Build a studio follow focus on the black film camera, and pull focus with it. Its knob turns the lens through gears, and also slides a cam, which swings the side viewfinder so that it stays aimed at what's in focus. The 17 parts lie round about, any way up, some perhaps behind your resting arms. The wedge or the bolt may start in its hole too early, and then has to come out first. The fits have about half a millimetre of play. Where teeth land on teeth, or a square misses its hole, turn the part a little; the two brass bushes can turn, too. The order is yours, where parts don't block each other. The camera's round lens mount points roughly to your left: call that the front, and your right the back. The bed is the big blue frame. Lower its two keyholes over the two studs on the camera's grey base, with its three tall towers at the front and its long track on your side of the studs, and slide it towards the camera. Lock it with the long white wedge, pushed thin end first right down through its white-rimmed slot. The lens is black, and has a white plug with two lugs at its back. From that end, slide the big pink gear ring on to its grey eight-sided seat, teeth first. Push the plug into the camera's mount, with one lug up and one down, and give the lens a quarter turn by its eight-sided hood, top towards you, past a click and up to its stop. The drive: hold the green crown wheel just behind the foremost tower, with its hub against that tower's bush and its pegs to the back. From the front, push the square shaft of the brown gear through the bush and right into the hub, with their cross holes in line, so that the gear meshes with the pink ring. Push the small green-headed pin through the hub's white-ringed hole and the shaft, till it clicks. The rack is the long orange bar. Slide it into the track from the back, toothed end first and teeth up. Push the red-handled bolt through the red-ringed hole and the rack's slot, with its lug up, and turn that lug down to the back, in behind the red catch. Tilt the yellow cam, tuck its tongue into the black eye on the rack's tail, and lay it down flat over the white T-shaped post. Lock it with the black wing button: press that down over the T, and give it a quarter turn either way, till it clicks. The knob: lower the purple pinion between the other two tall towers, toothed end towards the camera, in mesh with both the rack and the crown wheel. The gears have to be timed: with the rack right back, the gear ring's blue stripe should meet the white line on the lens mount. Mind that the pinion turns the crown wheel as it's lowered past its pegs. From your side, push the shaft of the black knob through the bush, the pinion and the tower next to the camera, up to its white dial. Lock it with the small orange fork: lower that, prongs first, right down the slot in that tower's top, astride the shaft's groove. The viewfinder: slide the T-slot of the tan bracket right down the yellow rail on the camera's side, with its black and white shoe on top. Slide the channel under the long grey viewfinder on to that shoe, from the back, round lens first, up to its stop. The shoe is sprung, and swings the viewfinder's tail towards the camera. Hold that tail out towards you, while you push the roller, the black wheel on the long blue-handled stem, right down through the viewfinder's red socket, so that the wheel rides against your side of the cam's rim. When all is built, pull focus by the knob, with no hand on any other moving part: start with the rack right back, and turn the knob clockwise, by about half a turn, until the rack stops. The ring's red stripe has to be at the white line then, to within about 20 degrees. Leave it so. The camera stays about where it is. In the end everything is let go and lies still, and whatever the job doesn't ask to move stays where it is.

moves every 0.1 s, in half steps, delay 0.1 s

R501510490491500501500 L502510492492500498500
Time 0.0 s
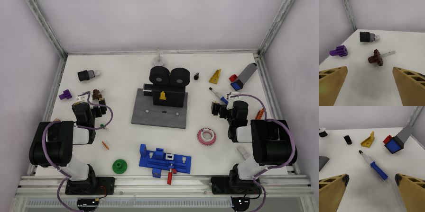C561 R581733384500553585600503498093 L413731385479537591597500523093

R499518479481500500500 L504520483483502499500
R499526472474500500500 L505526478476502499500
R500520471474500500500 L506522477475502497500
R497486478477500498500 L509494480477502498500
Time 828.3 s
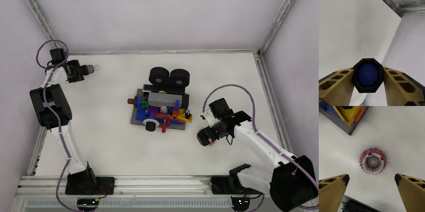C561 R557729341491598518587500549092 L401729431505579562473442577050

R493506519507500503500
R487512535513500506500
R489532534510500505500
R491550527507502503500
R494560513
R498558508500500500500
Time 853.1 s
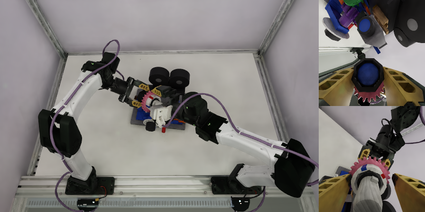C561 R492678355420524554513418556081 L490686357584553486543453577050

R503518498494500494500
R503518498494500494500
R508520495493500493500
R515524490492500491500
R529522479491500489500
R544518469491498489500
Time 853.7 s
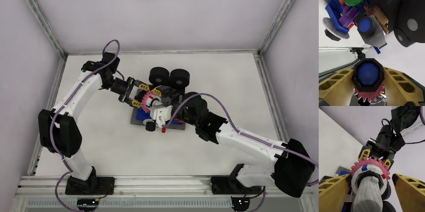C561 R492679355420526554512418556081 L490686357584553486543453577050

R554502465493498493500
R551488469
R544490472
R538500478
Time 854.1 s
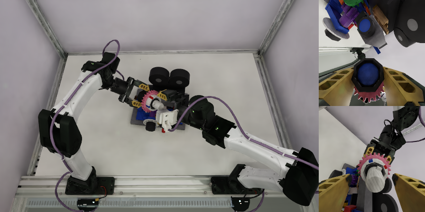C561 R498678350420528553511419558081 L490686357584553486543453577050

R530506480497498495500
R531496482499498498500
R536484482504500502500
R531484485
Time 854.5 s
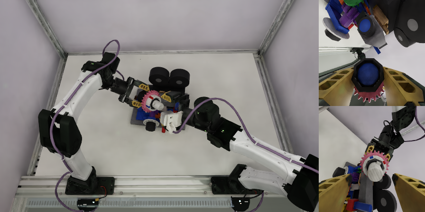C561 R502678348421528554511419558081 L490686357584553486543453577050

R521488489
R513498494
R511504495
R511504495
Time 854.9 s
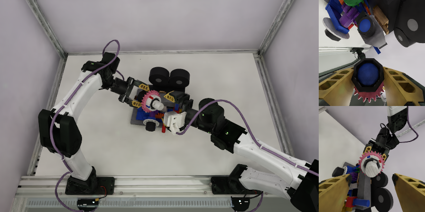C561 R503675347420526555513419557081 L490686357584553486543453577050

R511504495
R509502496
R507498496
R502500496
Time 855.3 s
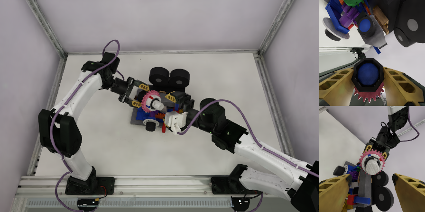C561 R505676347421527554512419557081 L490686357584553486543453577050

hold
hold
hold
hold
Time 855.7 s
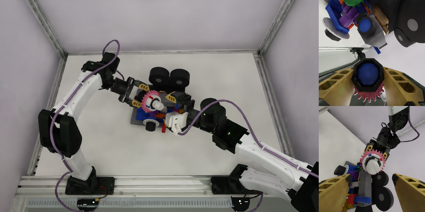C561 R505676347420527554511419557081 L490686357584553486543453577050

L473500496501500509490
L448500493502502518490
L423490502505498523490
L409478518511496524490
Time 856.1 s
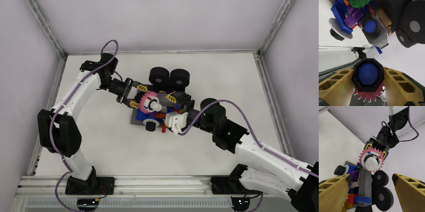C561 R505676347420527554511419557081 L487686357582555485544455578050

L405474523514496525490
L432490513507500522490
L435500518503494522490
L433502529501490523490
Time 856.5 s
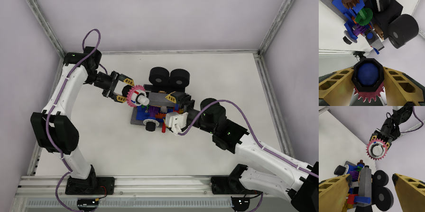C561 R505676347420527554511419557081 L475681361579561493543453577050

L418496546505482526490
L434498538504486521490
L444518539496484524490
L450536547488480525490
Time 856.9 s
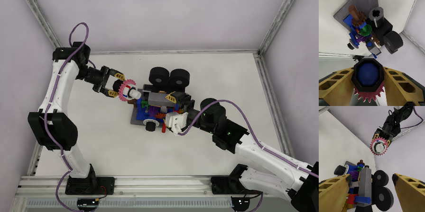C561 R505676347420527554511419557081 L466680367575566501540454579050

L448542555486476526490
L436548563484470527490
L434550567485468529490
L438544566489470526490
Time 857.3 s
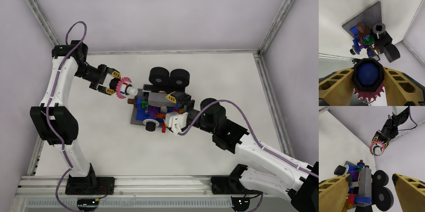C561 R505676347420527554511419557081 L461686373569572503535463586050

L434548571489468526490
L430550572488466529490
L432546568490466528490
L428550568490466528490
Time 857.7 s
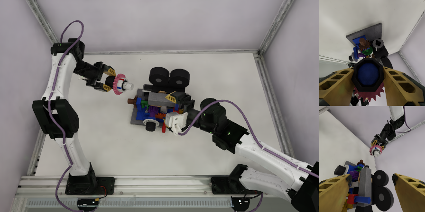C561 R505676347420527554511419557081 L454692382562578505525473593050

L425552568490464528490
L425548565491466527490
L425554565490466525490
L427558567492466524490
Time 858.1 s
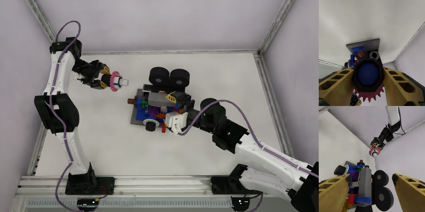C561 R505676347420527554511419557081 L447699390554584508513482597050

L439548556495472522490
L468558547493482519490
L497566540491490515490
L512570537490496514490
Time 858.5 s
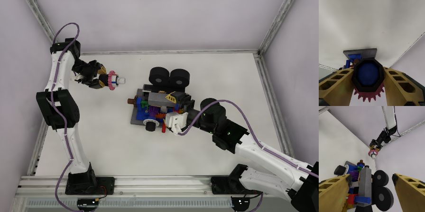C561 R505676347420527554511419557081 L442707396549586509504488599050

L530578531488500515490
L540572524488502515490
L537564521490502514490
L528558518492502513490
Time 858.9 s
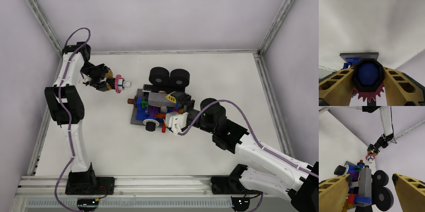C561 R505676347420527554511419557081 L448717398549587501505496600050

L520548516494500513490
L517536515497500514490
L515528512499498513490
L514528510498498511490
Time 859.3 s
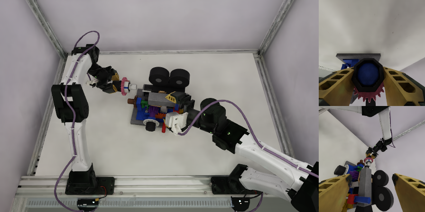C561 R505676347420527554511419557081 L453722398548588497507499600050

L510530508498498511490
L503532505496498512490
L504532502496500512490
L506530498493500512490
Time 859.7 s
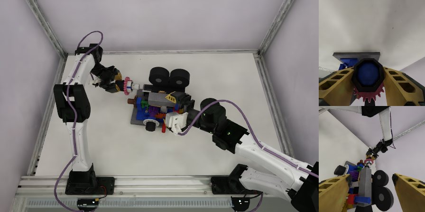C561 R505676347420527554511419557081 L456722399548588498507499600050

L508530495493502512490
L504530495493502512490
L498530497494500513490
L494530499494498513490
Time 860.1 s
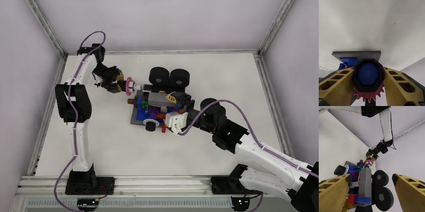C561 R505676347420527554511419557081 L459722398548588497509499600050

L492530498494498513490
L491528501496498512490
L491528501496500512490
L494524502497500509490
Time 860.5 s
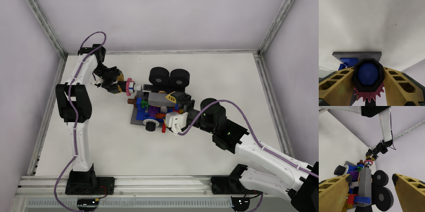C561 R505676347420527554511419557081 L458723398547588496508500600050

L494518502497500507490
L497508502
hold
hold
